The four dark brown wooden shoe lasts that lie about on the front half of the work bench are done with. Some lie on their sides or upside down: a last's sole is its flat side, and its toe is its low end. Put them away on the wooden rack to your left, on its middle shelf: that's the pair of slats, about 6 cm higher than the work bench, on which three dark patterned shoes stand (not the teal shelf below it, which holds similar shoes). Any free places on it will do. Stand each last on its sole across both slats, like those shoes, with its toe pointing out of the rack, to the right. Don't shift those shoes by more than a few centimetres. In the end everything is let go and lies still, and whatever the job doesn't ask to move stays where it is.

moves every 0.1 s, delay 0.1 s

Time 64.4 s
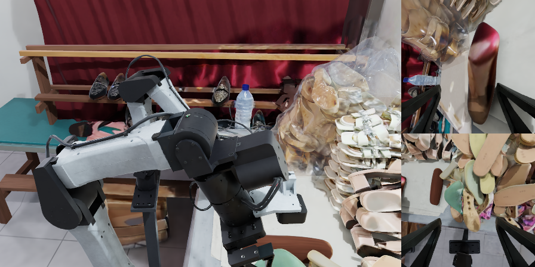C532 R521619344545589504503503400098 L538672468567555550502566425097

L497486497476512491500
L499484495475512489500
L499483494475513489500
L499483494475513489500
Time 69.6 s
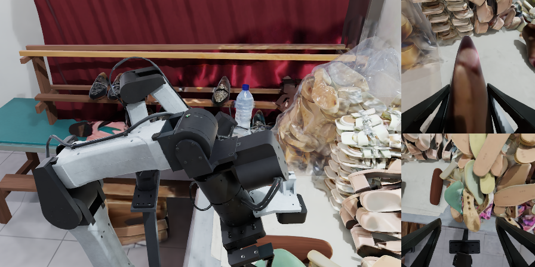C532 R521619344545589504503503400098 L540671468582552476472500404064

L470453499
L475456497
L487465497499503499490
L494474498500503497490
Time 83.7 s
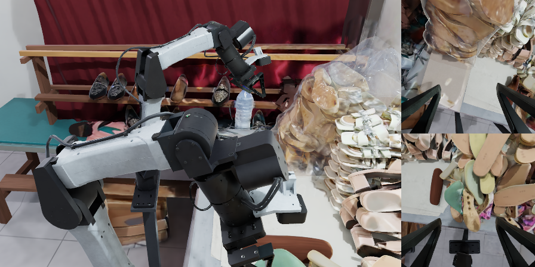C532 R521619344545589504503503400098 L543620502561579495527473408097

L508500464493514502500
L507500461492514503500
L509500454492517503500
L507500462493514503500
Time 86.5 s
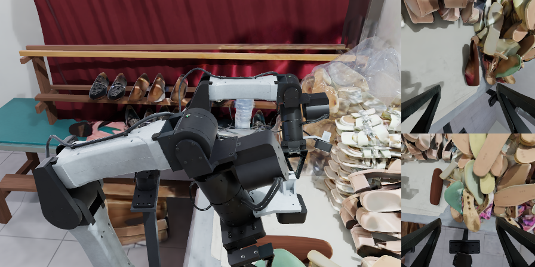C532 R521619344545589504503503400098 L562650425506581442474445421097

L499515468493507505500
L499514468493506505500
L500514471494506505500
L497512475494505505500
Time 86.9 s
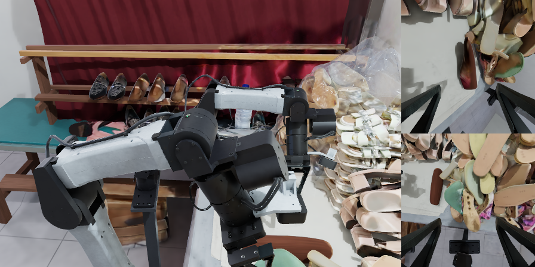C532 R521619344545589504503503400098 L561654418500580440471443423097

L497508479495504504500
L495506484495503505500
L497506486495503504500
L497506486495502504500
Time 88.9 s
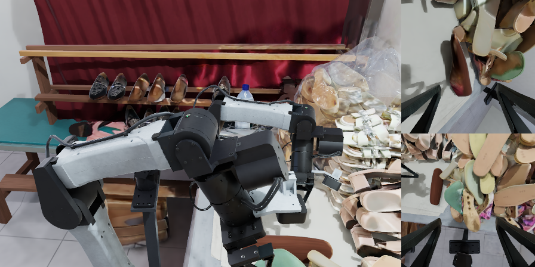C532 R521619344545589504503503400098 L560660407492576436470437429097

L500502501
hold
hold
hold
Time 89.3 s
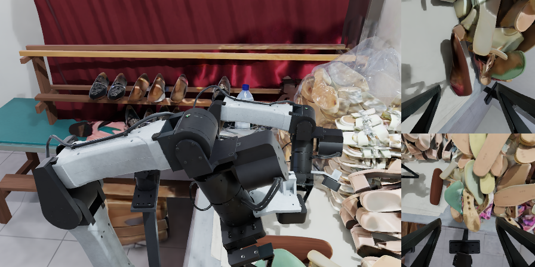C532 R521619344545589504503503400098 L560660407491576436469437429097

L499515497501500502500
L497529493502501504500
L497527493501501504500
L500530489501502502495
L501532488501502502495
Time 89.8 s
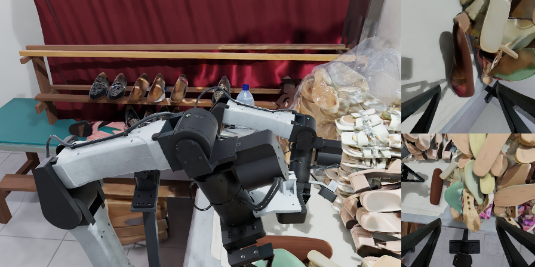C532 R521619344545589504503503400098 L557668406485577438472436428096

L501531489
L499533488501501502500
L499531486
L501526484
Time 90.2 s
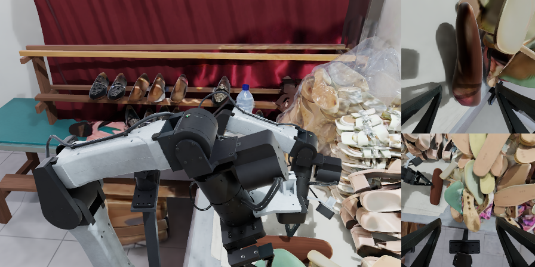C532 R521619344545589504503503400098 L556678403481577439473436428093

L501522484
L504513488
L506506493
L506503497501498499486
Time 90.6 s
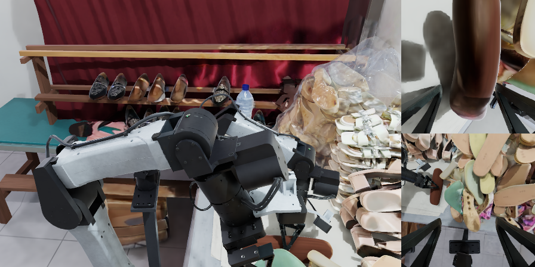C532 R521619344545589504503503400098 L555684399481577439472436428093

L504503498501499499486
L503502499501499500492
L503500499
L504499499
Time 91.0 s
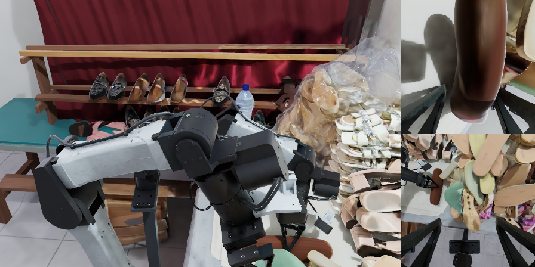C532 R521619344545589504503503400098 L555685399481577439473436428079

L504499499
L503499499501500498460
L502499500501500499460
L501501502502500499460
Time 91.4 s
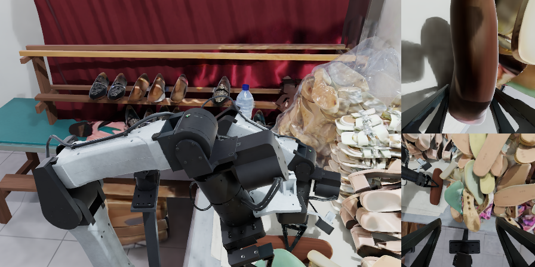C532 R521619344545589504503503400098 L556685398481576438473435429065

L501501503502500499460
L501501503501500499460
L493491509504502498490
L484481516507504497490
L481475526512509494490
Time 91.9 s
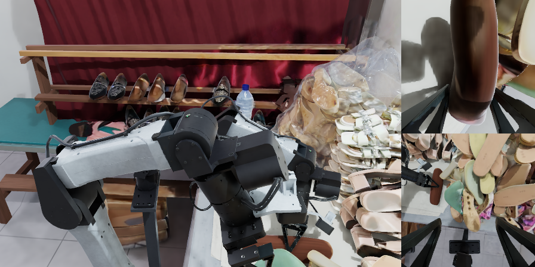C532 R521619344545589504503503400098 L555685398481577439472437428065

L480469536516513493490
L483468540517516492490
L486466541517518491490
L489466542516518490490
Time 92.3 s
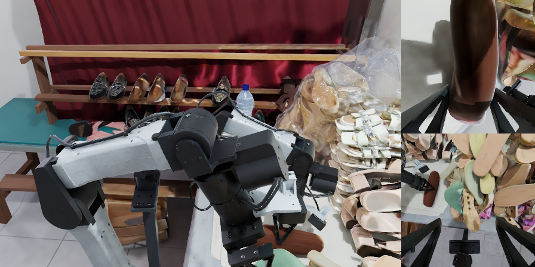C532 R521619344545589504503503400098 L552684407480588456460452422065

L491465544516518489490
L492465545516518488490
L492465544516518488490
L490467544515518488490
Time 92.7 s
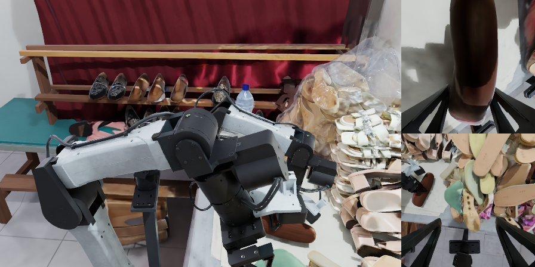C532 R521619344545589504503503400098 L552683419483596478443472423065

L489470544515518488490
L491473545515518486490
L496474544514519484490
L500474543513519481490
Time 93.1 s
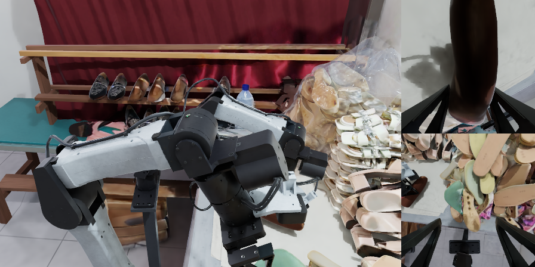C532 R521619344545589504503503400098 L548680433490599500426492433065

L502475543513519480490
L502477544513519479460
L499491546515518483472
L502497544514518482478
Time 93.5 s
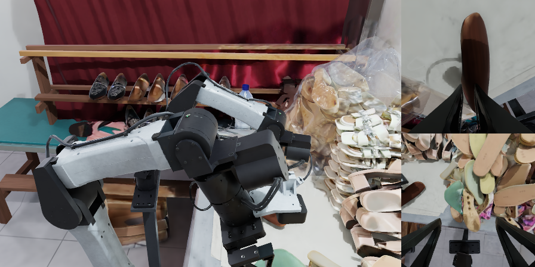C532 R521619344545589504503503400098 L546675444507599511417512446014

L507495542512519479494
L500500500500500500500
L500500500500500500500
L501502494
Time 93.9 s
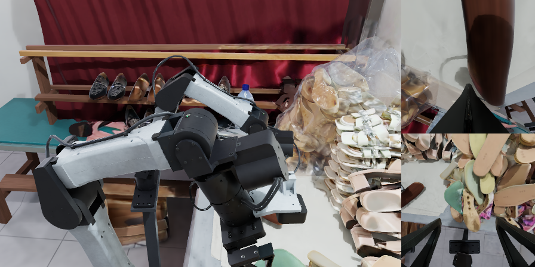C532 R521619344545589504503503400098 L547676454517597520414524456000

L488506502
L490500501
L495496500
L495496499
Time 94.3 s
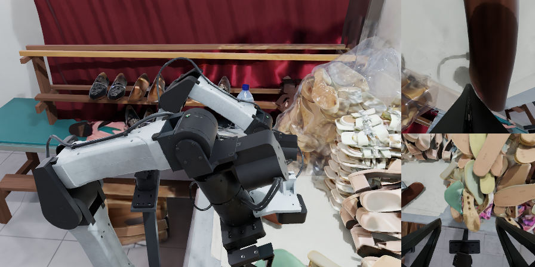C532 R521619344545589504503503400098 L545679453515597520413522457000

L496486500496500501514
L497476501493500502513
L499466501488500503528
L502458500484500503519
L499463496479500505528
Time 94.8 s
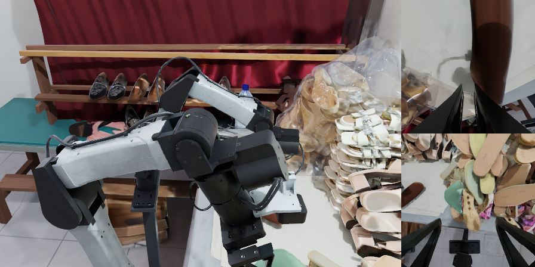C532 R521619344545589504503503400098 L546672455513598514413518454030

L494471492476501507519
L490479488473502509528
L490483486472502510519
L492485484471502510527
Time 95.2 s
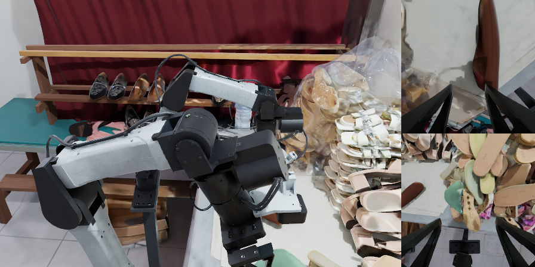C532 R521619344545589504503503400098 L547665456509599497414507450062

L493488483471502511518
L493491483472502511523
L493491483474502510514
L493492485480502508507
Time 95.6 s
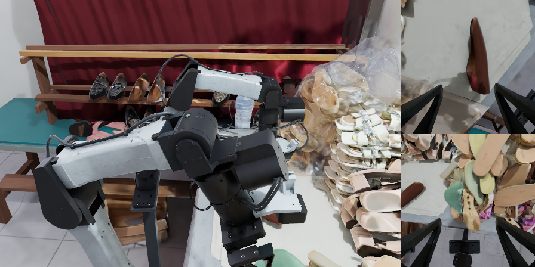C532 R521619344545589504503503400098 L547661454502596472414487450097

L494494486486502505500
L495496488490502504500
L496498491492501503500
L497498492494501502500
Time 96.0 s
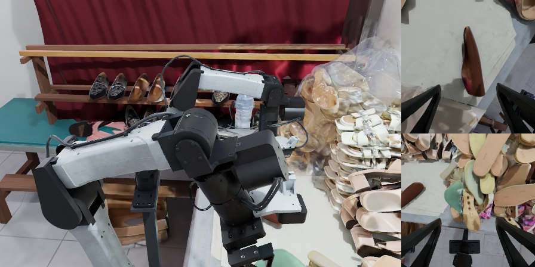C532 R521619344545589504503503400098 L546660452499593464414481453097

L498499493494501502500
L499499495496501502500
L500500497497500501500
hold
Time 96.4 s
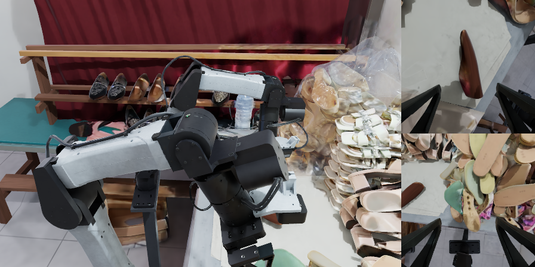C532 R521619344545589504503503400098 L545660450497592461414478454097

hold
hold
hold
hold
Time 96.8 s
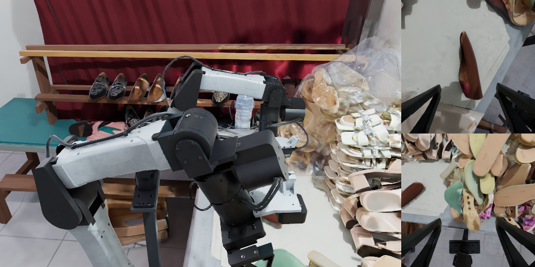C532 R521619344545589504503503400098 L545660450497591460414477454097

L499511499501500506500
L498523497501501511500
L498536495501501518500
L497543493502501521500
L496542492502501521500
L493538490502502520500
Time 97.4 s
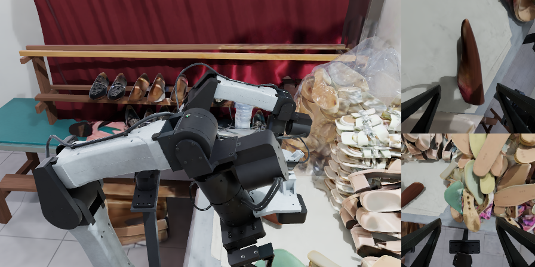C532 R521619344545589504503503400098 L546673450479589459420461455097

L490531489502501515500
L488526489503501511500
L487520490502500506500
L489520491502500504500
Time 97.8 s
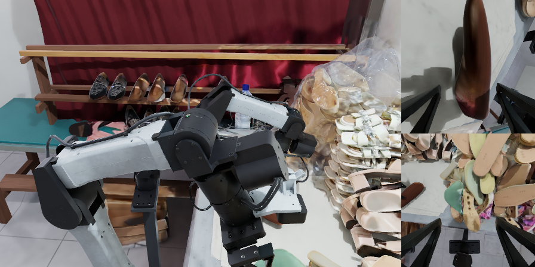C532 R521619344545589504503503400098 L544681447469586460424452456097

L493516494
L499507496
L501503497501500499486
L499502497501500500486
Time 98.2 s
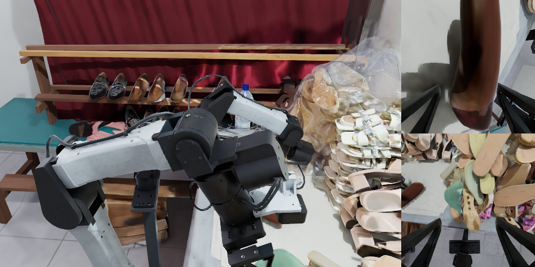C532 R521619344545589504503503400098 L542686446467586461425451455091

L498501497501500500492
L497501497
L498500498
L499499498
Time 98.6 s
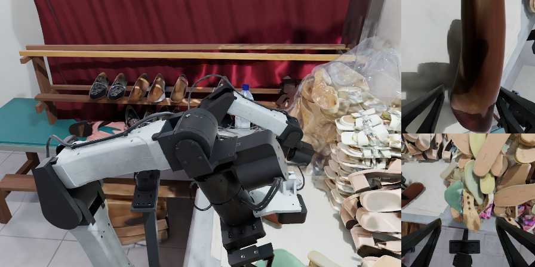C532 R521619344545589504503503400098 L542686445467586461426450455084

L500498500501500500460
L500498500501500500460
L503500502501501498460
L503500502501501498460
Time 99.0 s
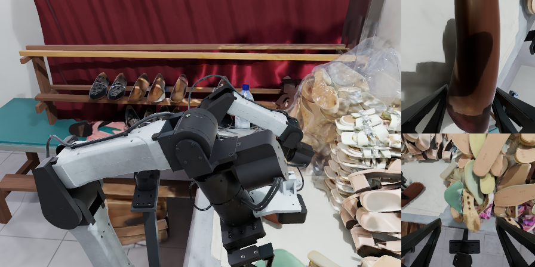C532 R521619344545589504503503400098 L541686445465585460427449455070

L503499502501501498460
L504487507503502494490
L504476512506504491490
L505470520509507485490
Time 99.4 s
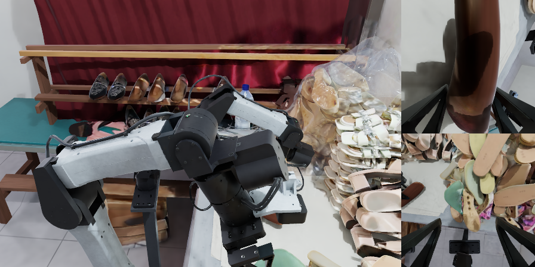C532 R521619344545589504503503400098 L542686445466586462426451455070

L502466525510509482490
L498469528511510480490
L498476530512511480490
L501484532512511479490
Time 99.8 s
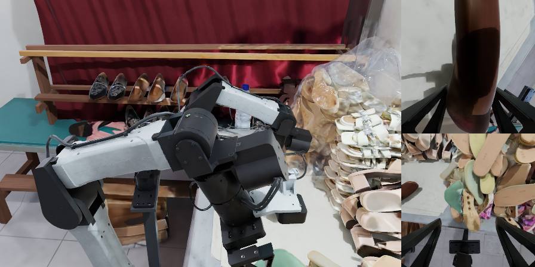C532 R521619344545589504503503400098 L543679451480595475414471458071

L505489534512511478490
L508491535512511476490
L510489535512511474490
L513487535511512472490
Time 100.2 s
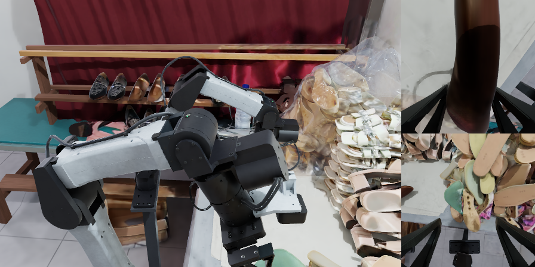C532 R521619344545589504503503400098 L541678460496599487407492465071

L516486534511512471490
L519486534511512470490
L521486534511512470490
L522485534510512469490
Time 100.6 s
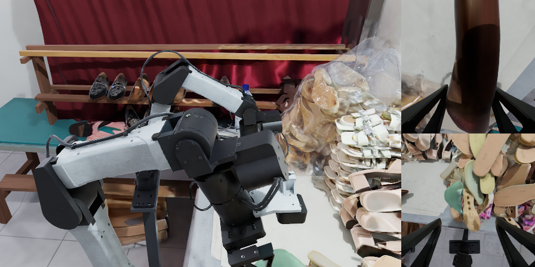C532 R521619344545589504503503400098 L539678469516599496404515475071

L524484534510513467490
L526482534510513466490
L527480533509514465490
L530478531508514463490
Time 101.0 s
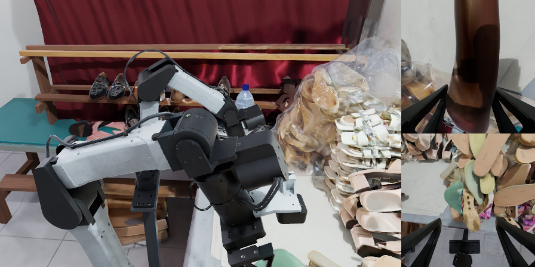C532 R521619344545589504503503400098 L537680479536593501408536486071

L532475530507515462490
L533474529507516461490
L535471528507516460490
L534472523507515463490
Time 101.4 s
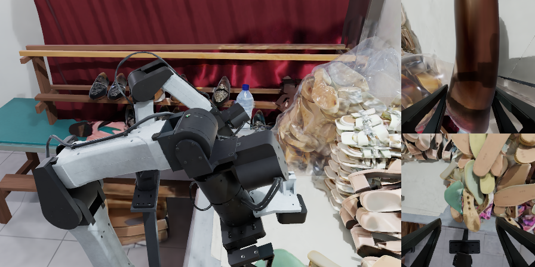C532 R521619344545589504503503400098 L538683490559581499419559497071

L532474517507513467490
L528480509506511474490
L526485505504509480490
L523488503504507484490
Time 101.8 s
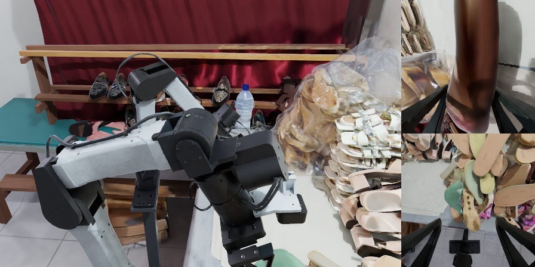C532 R521619344545589504503503400098 L540683493571571497429571503071

L519493503503505487490
L515495503502504489490
L512498503502503491490
L510498502501502493490
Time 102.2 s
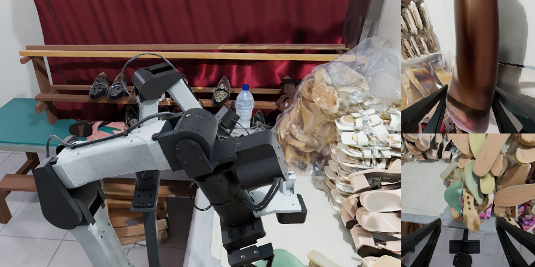C532 R521619344545589504503503400098 L544683494576565496435576507071

L507498502501502494490
L506498502500502495514
L505498502500502496510
L506498502500502496509
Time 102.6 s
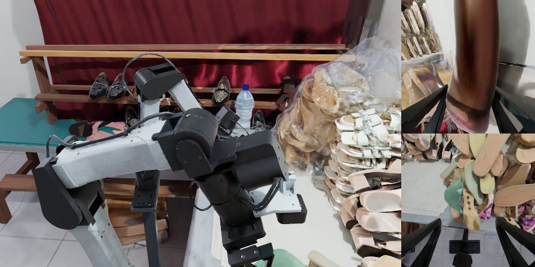C532 R521619344545589504503503400098 L544683494577563496437577508076

L504499501500502497500
L504498501500501497500
L503497501
L498496500500501498505
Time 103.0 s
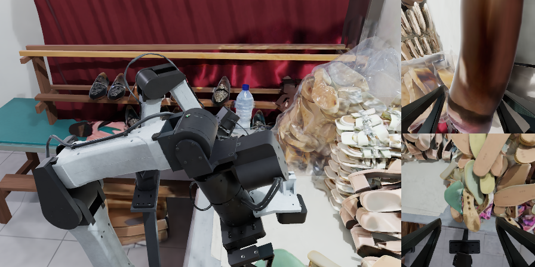C532 R521619344545589504503503400098 L545683494578562495439578508080

L492495499500501498505
L486494499500500499511
L481492498500500500509
L479483498499499501509
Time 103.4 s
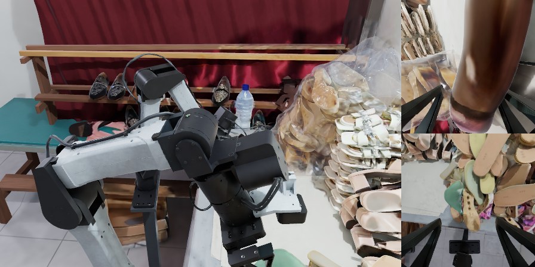C532 R521619344545589504503503400098 L543682494580560494441580509090

L479475498498499502505
L480460498497498502500
L481451497495498503500
L483449496494498504500
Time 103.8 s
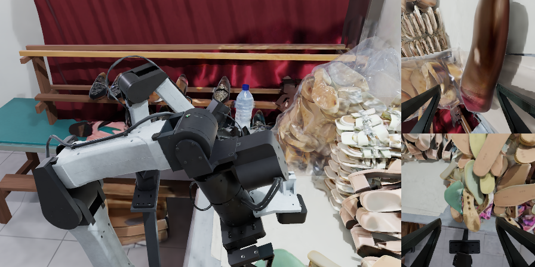C532 R521619344545589504503503400098 L538672495582558496443582508097

L482455496493497506500
L482480493492498508500
L484500493492498509500
L487510493493498509500
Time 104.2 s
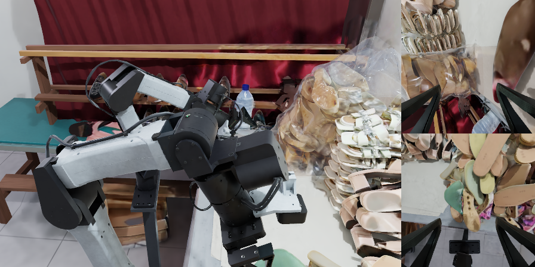C532 R521619344545589504503503400098 L537656495583555496445583508097

L490508495495498507500
L493505497496498505500
L494503498496498504500
L495501499497498503500
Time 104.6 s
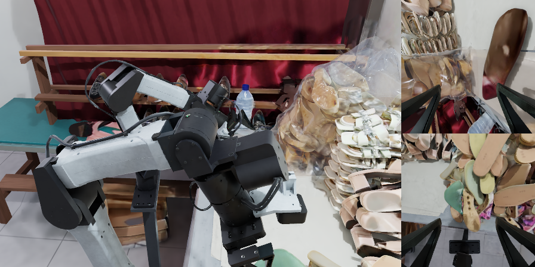C532 R521619344545589504503503400098 L535659494580559494441580504097

L497499500
L499496501
L501495502
L501497502
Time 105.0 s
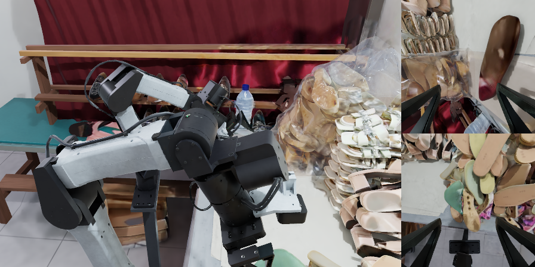C532 R521619344545589504503503400098 L534659494579561493439579501097

L501499502
hold
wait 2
L500501501500499501500
L501501501499498501500
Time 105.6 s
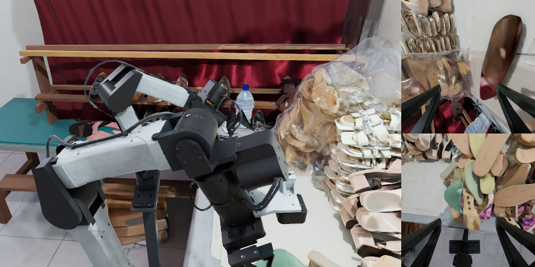C532 R521619344545589504503503400098 L534659494579561494439580501097

L501502500497496502500
L501502499495495503500
L502503499493493504500
L502504498491492505500
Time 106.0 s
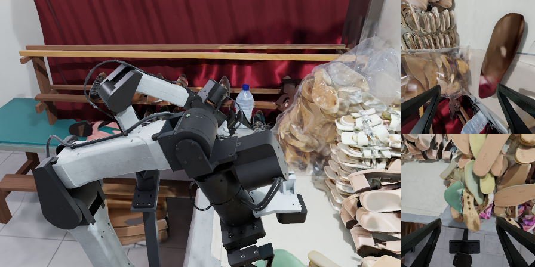C532 R521619344545589504503503400098 L534658495579561497439579496097

L502507496489491507500
L501510495487490508500
L501512496486488509500
L500513496486486510500
